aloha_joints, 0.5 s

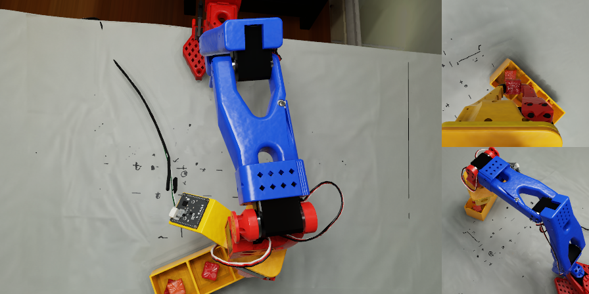R joints -9 27 -30 78 -27, 282 44 71, 25 4 -97, 91 -35 22, 20. Camera 240 -30 464, -23 9 -97, -4 99 10
[-0.164, 0.473, -0.516, 1.358, -0.472, 0.18]

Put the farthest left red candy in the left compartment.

[-0.164, 0.609, -0.571, 1.331, -0.485, 0.16]
